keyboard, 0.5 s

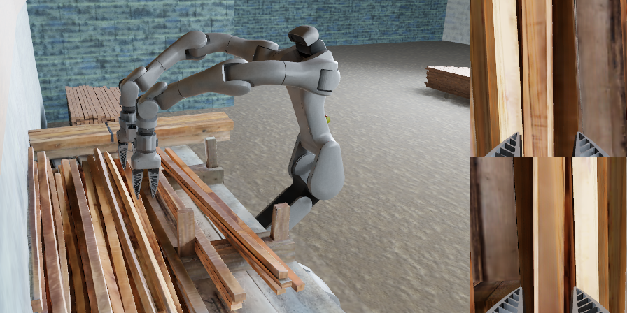R -438 756 1949, -6 100 1, -95 -5 -32, 40. L -328 754 1661, -8 100 3, 95 7 31, 46. Base. Camera 908, 0 34 94, 100 0 0

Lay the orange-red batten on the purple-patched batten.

R> a3 f26 L> d1 w2 z2
